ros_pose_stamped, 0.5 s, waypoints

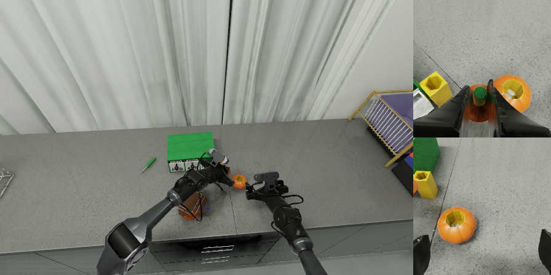R 341 -260 132, 84 9 -54, 11 -99 0, 94. L 417 -138 126, 56 -59 -58, -72 -69 0, 11. Camera -50 -27 854, 66 -4 -75, -7 -100 0
right_pose: {position: {x: 0.3405, y: -0.2603, z: 0.1319}, orientation: {x: -0.875, y: -0.051, z: -0.481, w: 0.026}}
right_gripper: {position: 0.0942}
left_pose: {position: {x: 0.4170, y: -0.1380, z: 0.1256}, orientation: {x: 0.818, y: -0.349, z: 0.421, w: 0.178}}
left_gripper: {position: 0.0106}

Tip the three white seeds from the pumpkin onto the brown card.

right_pose: {position: {x: 0.3657, y: -0.2481, z: 0.0886}, orientation: {x: -0.834, y: -0.052, z: -0.550, w: 0.011}}
right_gripper: {position: 0.0960}
left_pose: {position: {x: 0.4239, y: -0.0563, z: 0.1575}, orientation: {x: 0.836, y: -0.314, z: 0.422, w: 0.158}}
left_gripper: {position: 0.0000}
